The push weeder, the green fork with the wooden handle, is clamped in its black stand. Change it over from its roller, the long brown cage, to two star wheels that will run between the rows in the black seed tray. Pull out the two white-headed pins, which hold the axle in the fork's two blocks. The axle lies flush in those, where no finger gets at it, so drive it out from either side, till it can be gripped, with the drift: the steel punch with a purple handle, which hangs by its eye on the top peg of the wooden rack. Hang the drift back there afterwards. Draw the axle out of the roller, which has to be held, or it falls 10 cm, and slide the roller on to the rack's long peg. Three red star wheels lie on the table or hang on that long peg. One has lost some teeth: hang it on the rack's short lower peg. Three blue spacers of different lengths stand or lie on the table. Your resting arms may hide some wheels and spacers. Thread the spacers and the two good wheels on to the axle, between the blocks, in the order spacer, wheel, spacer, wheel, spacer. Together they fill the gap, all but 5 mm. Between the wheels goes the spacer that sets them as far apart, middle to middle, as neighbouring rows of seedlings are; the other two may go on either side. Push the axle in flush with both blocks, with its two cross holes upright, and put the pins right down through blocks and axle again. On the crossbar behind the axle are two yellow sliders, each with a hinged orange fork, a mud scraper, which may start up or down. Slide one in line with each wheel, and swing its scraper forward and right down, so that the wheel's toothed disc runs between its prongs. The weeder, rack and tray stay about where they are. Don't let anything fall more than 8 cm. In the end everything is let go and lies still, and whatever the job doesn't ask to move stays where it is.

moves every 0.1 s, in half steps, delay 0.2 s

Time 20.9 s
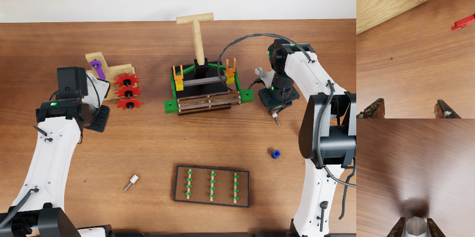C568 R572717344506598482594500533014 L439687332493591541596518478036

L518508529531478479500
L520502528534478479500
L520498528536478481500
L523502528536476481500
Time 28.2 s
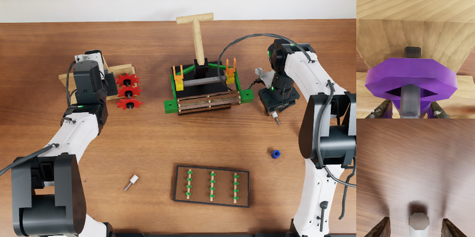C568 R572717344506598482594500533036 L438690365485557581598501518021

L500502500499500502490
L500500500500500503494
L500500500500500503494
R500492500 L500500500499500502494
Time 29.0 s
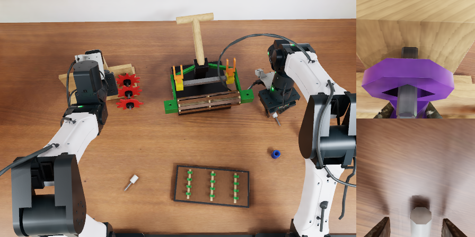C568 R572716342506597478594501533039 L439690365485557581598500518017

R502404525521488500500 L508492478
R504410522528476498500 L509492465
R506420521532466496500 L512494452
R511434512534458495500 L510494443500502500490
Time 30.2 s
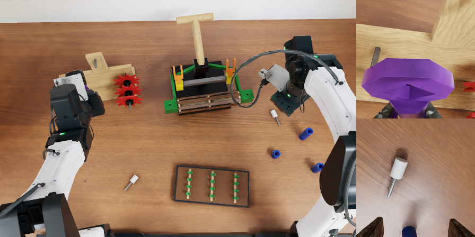C568 R576696341513598513573482566046 L431689348489558581597488522017

R508458497528454490500 L517508441502504449490
R500454497529450491500 L529504448505504446490
R480456493529448491500 L544504456506506441490
R467460492529448491500 L550504458504504440490
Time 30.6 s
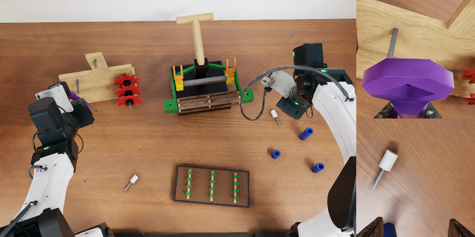C568 R578692340514595529556468576046 L428688340501557582591466523017

R450462491528446492500 L550502461504504440490
R438462491527446494500 L548500463505502443490
R433460492527444494500 L546500463505502443490
R434460490528444495500 L547502461504502440490
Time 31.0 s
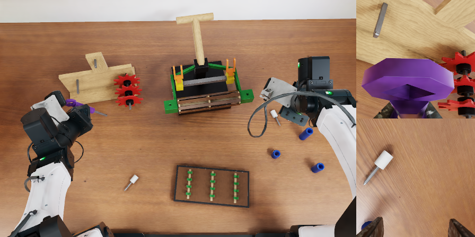C568 R576688339511589544539456580046 L431689336513553584580445522017

R436462492528446495500 L547502461504502440490
R435462489529446494500 L548502460502502440490
R434464490529446494500 L550502458500504439490
R434466488528446492500 L548500457500504439490
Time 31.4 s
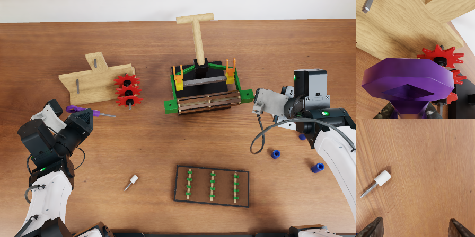C568 R568684337502582557518443580046 L435689333524544586563425521017

R439474497524452494500 L557502465500504439490
R444486504520458496500 L565504471500502439490
R458494509514470499500 L583508484497502439490
R467500508508478499500 L591518489489504440490
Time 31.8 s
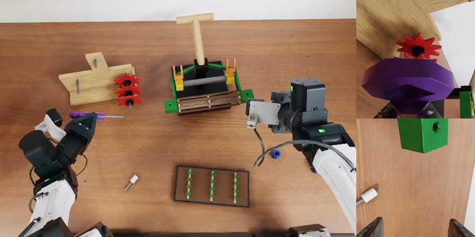C568 R561681337491574567499433574046 L439687330533532589542411517017

R475500507506484500500 L583530490482504445490
R476500506504486501500 L562530493481498455490
R479502503502488501500 L546530495483494464490
R480502501500490503500 L538528496484494470490
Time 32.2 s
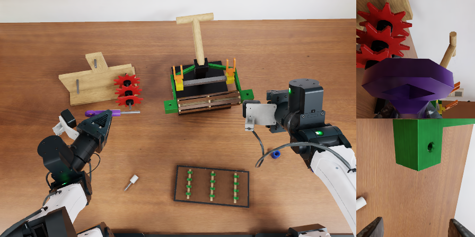C568 R558680338487571569492429570046 L452685331543519588521403511017

R480500501500490503500 L531528495484494476490
R480500501500490503500 L526526491486494480490
R482500503502492501500 L520524489489494485490
R483500501502492501500 L519524490491496486490
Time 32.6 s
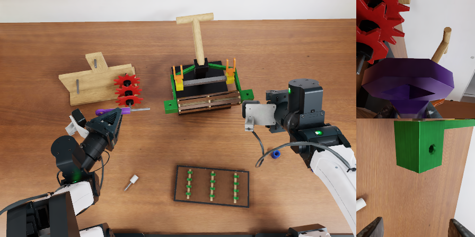C568 R558681338487571569492430570046 L458685332545515588508401513017

R483500501502492501500 L519522490491496486490
R485498502502492501500 L522522490489498488490
R485498502502492501500 L520522489489496488490
R485498502502492501500 L516520488491496492490
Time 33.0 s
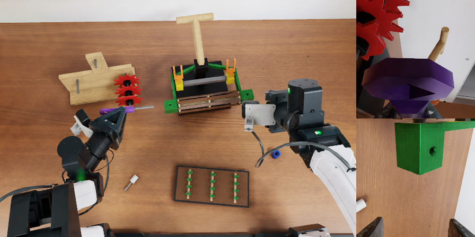C568 R558681338487571569492430571046 L460686333545513588502401513017

R485498502502492501500 L510522485490496494490
R485498502502492501500 L506520484491498495490
R486498501503492503500 L506518484493498496490
R489498504503494503500 L506518484493500496490
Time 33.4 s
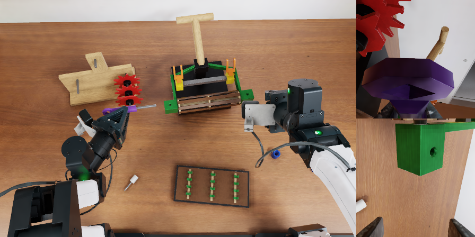C568 R557681338486571569491430571046 L462686334545512589499401514017

R494500500 L506518484493500499490
R496502499 L507518485493500499490
R497502497 L506518484494498498490
L506518484494498498490
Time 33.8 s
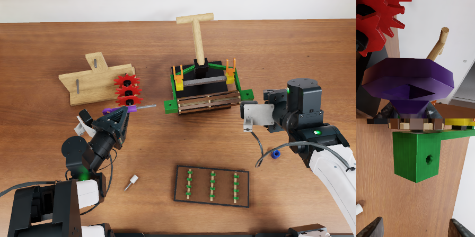C568 R556680338484570569490429569046 L462686334544512589499401515017

L506518484493498499490
L507520482491500498490
L507518485493500499490
L507516485
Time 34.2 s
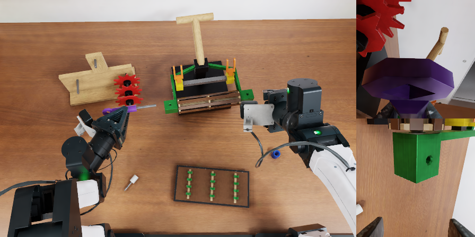C568 R556681338484570569490429569046 L462686334544512589499401514017

L507516485
L507516485494500498490
L507516485
L507516485494500498490
L506516484493498499490
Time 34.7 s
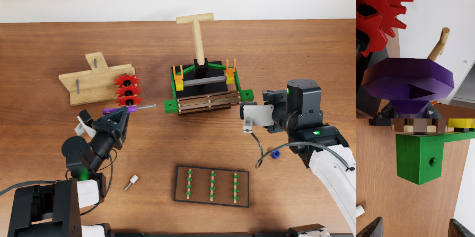C568 R556681338483570569490429570046 L462686334544513589499401515017

L506516484493498499490
L506512487
L506506490
L506504490
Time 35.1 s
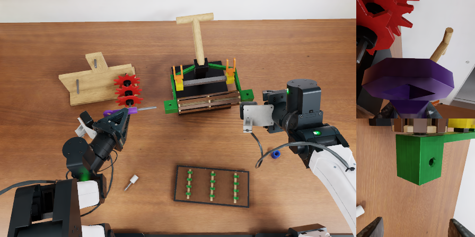C568 R556681338483570569490429570046 L462687333544514589498401516017

L504502493
L504498493
L504498493
L510498495
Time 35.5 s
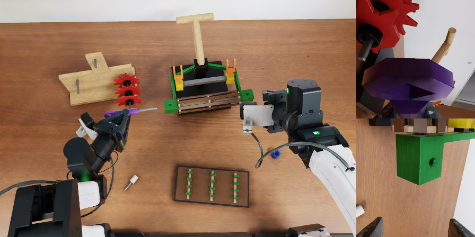C568 R556681338483570569490429570046 L462688333544515588498402518017

L515496495501502498490
L515496498
L515496498
L517498499501502498490
L516498500
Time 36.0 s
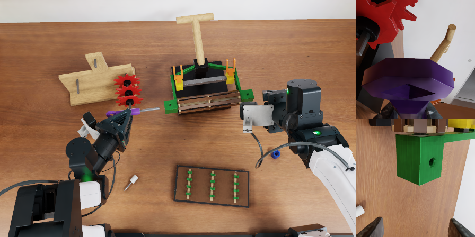C568 R556681338483570569490429570046 L464688333545515588498402518017

L508502499
L504506498
L503504500
L503504500
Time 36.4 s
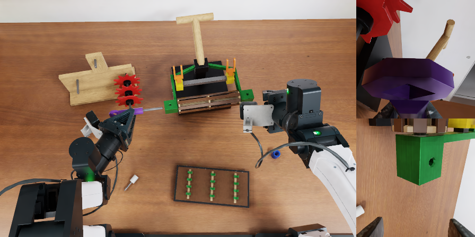C568 R556681338483570569490429570046 L466687333546514588498401516017

L503504500
L501504498
L501504498
L501504498
L501504498
L501504498
L501504498
L501504498
hold
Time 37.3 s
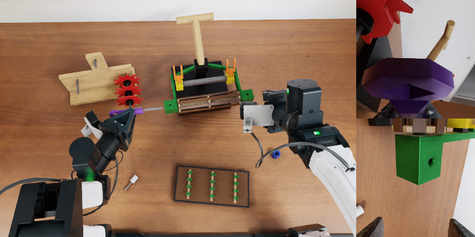C568 R556681338483570569490429570046 L466687333546514588498401516017

hold
L508504499
L513504501497502500490
L517506502
L517502504499502502490
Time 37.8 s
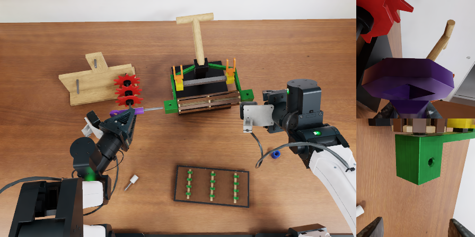C568 R556681338483570569490429570046 L467688333546514587498401517017

L517500504
L516500503
L526500504
L527500505500502500490
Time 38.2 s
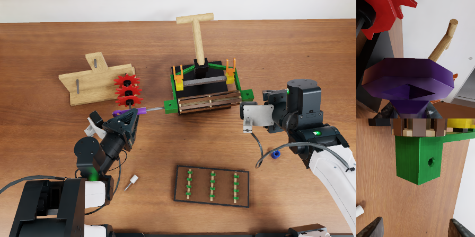C568 R556681338483570569490429570046 L468688333545515588498402517017

L523500504
L520500504
L522500506
L524500505500502500490
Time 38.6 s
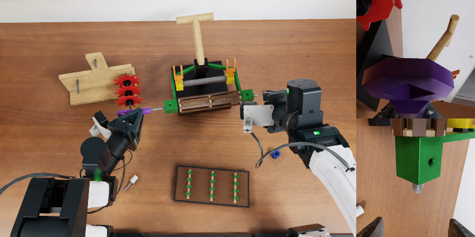C568 R556681338483570569490429570046 L471688333545514588498402517017

L523500504
L520500504
L519500503
L516500503
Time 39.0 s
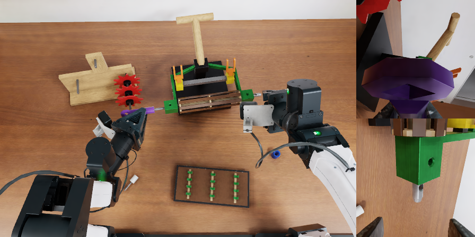C568 R556681338483570569490429570046 L474688334544514589497402517017

L513500503
L513500503
L511498502
L510498504
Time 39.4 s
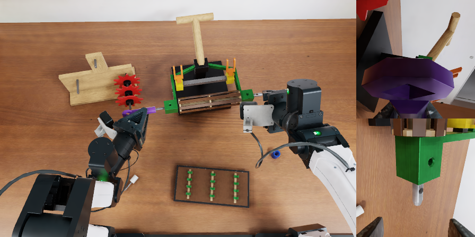C568 R556681338483570569490429569046 L475688334544514589497402517017

L510498504
L510498504
L510498504
L510498504
L510498504
L507498501
L506498500
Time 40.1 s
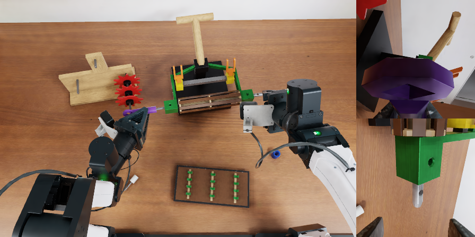C568 R556681338483570569490429569046 L475688334544514589497402517017

L506498500
L506498500
L506498500
L503498500
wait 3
R502506507 L494498500502500501490
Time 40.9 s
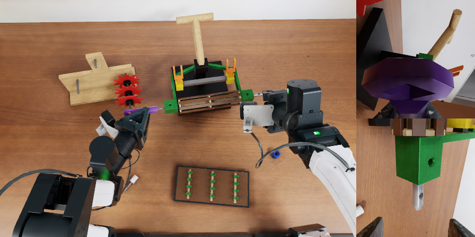C568 R556681338483570569490429569046 L476688334545515588497402518017

R505510512500502500500 L487498499
R505524525 L470500498
R504540532 L457500494
R502552534493502499500 L447500491
R499548531493500499500 L445500487
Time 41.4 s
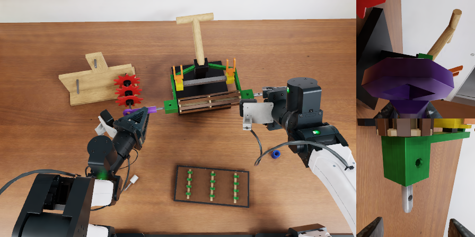C568 R555681341483568572490427567046 L474688334546514588497402518017

R500538524 L438500483502496504490
R501528517 L435498478502496507490
R502516513 L428498461502498515490
R502510510 L431492445504502522490
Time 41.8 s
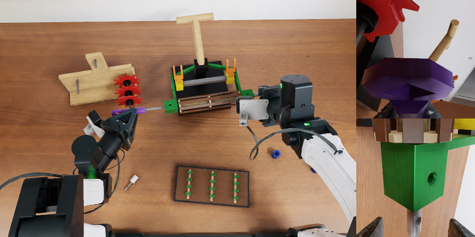C568 R555687345483569570490428569046 L465689334546516588497402519017

R503508508 L451486450509506523490
R503508508 L458484448511508530490
R503508508 L453492441508510533490
R503508508 L445484439511508539490
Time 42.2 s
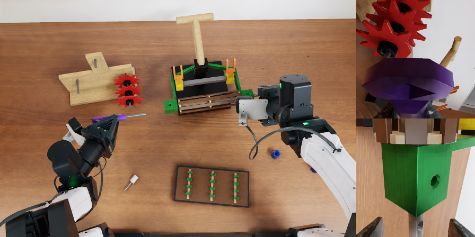C568 R555687345483569570490428569046 L453690328542523588503403523017

R501508508 L447476451516512549490
R501504508 L447468467521514555490
R502498507 L451462492524516566490
R502494507 L460466510522514569490
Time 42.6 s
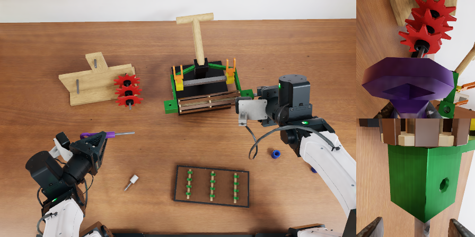C568 R555689345483571569489429570046 L444693316540535585517406531017

R502494507 L466472524518512571490
R502494507 L461480530513506570490
R502494507 L461486532507504568490
R502494507 L461490532503500566490
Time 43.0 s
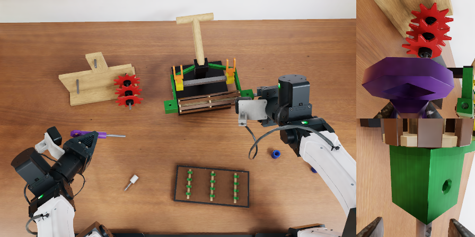C568 R555689345483571569489429570046 L440690317537540584542412523017

R502494507 L461494532503498564490
R502494507 L458496530500498561490
R502496504 L457498529500496561490
L457496531499496562490
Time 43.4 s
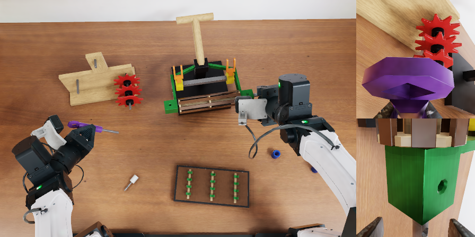C568 R555689346483570569489429570046 L437689322528548583566428519017

L458494533500496564490
L456492536500496564490
L465492552500494561490
L476488570500494561490
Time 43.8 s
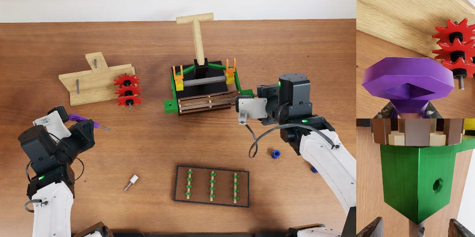C568 R555688346483570569489429570046 L435690326517555582584449518017

L489486580501492554490
L493486581502488549490
L491486572501486541490
L489486565503486537490
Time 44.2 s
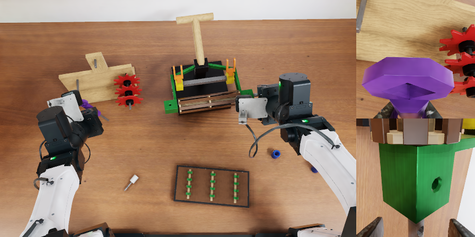C568 R555688346483570569490429569046 L437690337506559581595472514017

L484484558505486531490
L485482551506486527490
L486482543504488522490
L487480536504488520490
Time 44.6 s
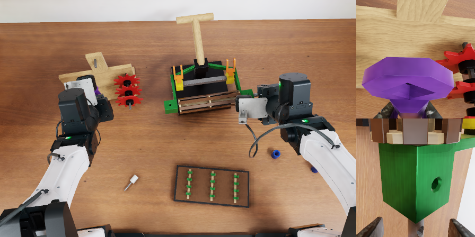C568 R555688346483570569490429569046 L440691347497560580598486513017

L485480532505490518490
L485482527505490515490
L485484524507490514490
L486482525505492512490
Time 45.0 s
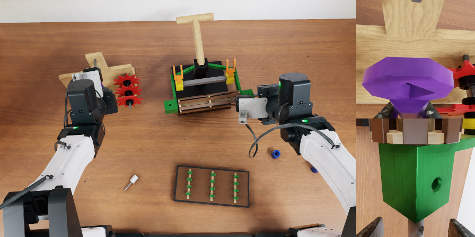C568 R555688346483570569490429569046 L441691352493560580599493514017

L486480525505492512490
L487480524505492512490
L487484515505492510490
L484486510503492508490
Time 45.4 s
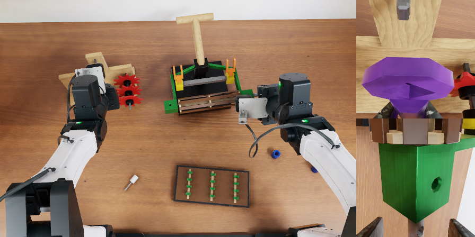C568 R555688346483570569490429569046 L442690355491559580599497514017

L482486508505492507490
L482484508505492507490
L483486507505492507490
L483486507505492507490
L483486507505492507490
L485486508506492505490
L485486508506492505490
L488488505505492504490
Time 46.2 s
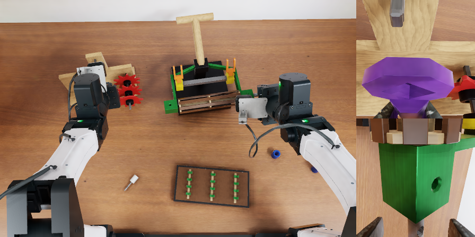C568 R555688346483570569490429569046 L442690356489559580599498515017

L489490506503494503490
L490490505503494503490
L490490505503494503490
L490490505503494503490
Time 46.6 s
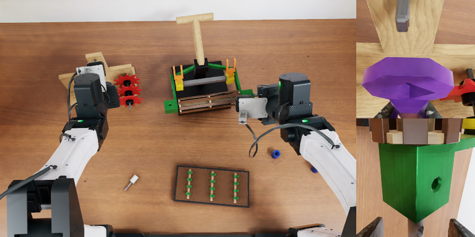C568 R555688346483570569490429569046 L441690356488558580599499516017

L490490505503496503490
L490490505503496503490
L490488505503496503490
L490490505503496503490
L490488505503496503490
L490490505503496503490
L488490511503494503490
L485490514503494503490
L484490518503494503490
L484492521503494503490
L484492515503494503490
L484492510503494503490
L485490505503494503490
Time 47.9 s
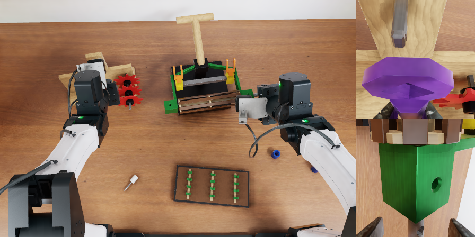C568 R555688346483570569490429569046 L441690358488559580599500516017

L486488507503494503490
L486488507503494503490
L485490505503494503490
L485492505503494503490
L486492504500494503490
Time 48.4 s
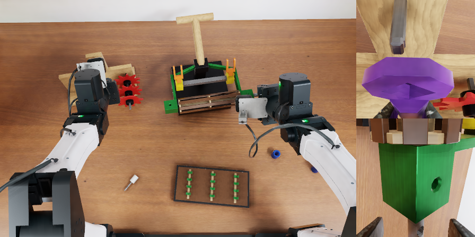C568 R555688346483570569490429569046 L441690359487558580599500516017

L485492502500494503490
L485492505503494503490
L485492505503494503490
L485492502503494503490
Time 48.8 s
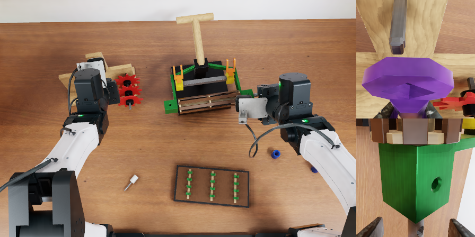C568 R555688346483570569490429569046 L441690359488559580599500516017

L486490504503494503490
L486490504503494503490
L485490502503494503490
L485490502503494503490
L486490504503494503490
L486490504503494503490
L485490502503494503490
L478486510505492504490
L473480516506490502490
L474482515506492502490
L478484510505492504490
L478490504503492503490
L478490504503492503490
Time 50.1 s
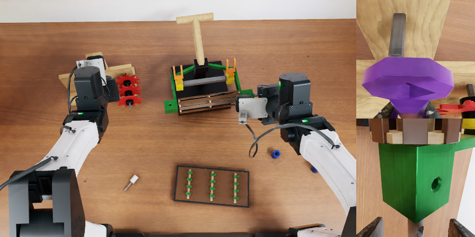C568 R555688346483570569490429569046 L441689360487558580599500516017

L478490504503492503490
L478490504503492503490
L478490504503492503490
L482492503503494503490
L487494502
L493496502
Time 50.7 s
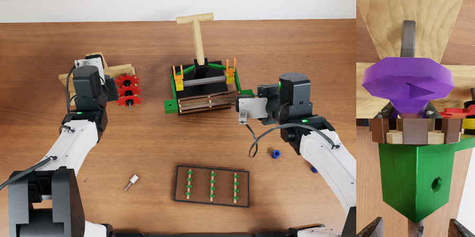C568 R555688346483570569490429569046 L439688360485557580598500518017

L496498502
L496496502
L497498500
L497498500
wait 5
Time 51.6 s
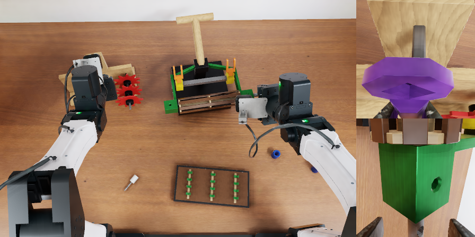C568 R555688346483570569490429569046 L439688361484557581598500519017

hold
L503504500
L507508498497500500490
L507508498
L507508498
L507508498
L507508498
L505508497
L505508497
L504508498
L503508497
L503508497
L503508497
L503508497
L503508497
L503508497
L503508497
L504506498
L504506498
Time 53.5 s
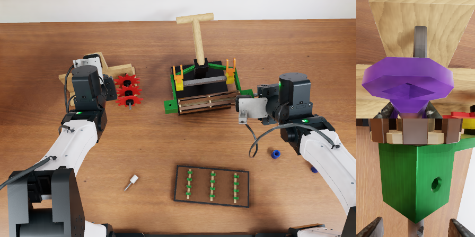C568 R555688346483570569490429569046 L438688361483557581598501519017

L504506498
L504502498
L504500498
L506500500
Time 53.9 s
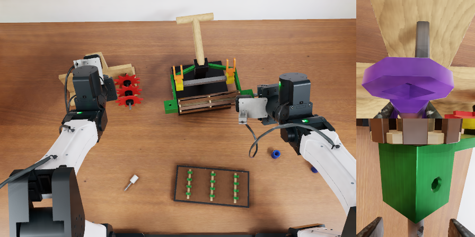C568 R555688346483570569490429569046 L438689360483558580598502520017

L506500500
L506500500
L506500500
L506500500
L506500500
L506500500
L508500499
L510500501498504499490
L507500501
L505498504
L505494512
L504494520
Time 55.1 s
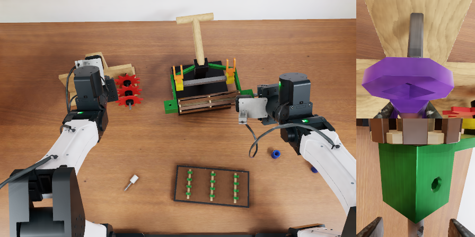C568 R555688346483570569490429569046 L439689360483559579598502519017

L504490520
L503486524506502500490
L503486527506502500490
L503488530
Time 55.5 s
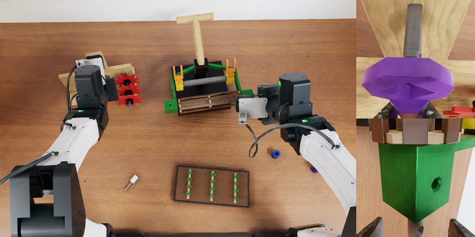C568 R555688346483570569490429569046 L439691361483560578598502519017

L503486524506502500490
L501484520507502498490
L502482515507502498490
L502482515507502498490
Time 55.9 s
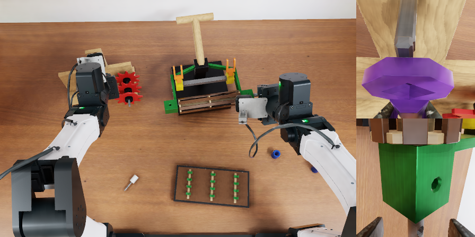C568 R555688346483570569490429569046 L439691363483560578598502519017

L502482515506502500490
L502482515506502500490
L502482515507502498490
L502482515507502498490
L502482515506502500490
L502482515506502500490
L502482515507502498490
L502482515507502498490
L502482515506502500490
L502484513506502500490
L503484508507502498490
L506484502507502498490
L507488495507502498490
L509490489507502498490
L509492484505502497490
L508488475504502498490
L507478474507502498490
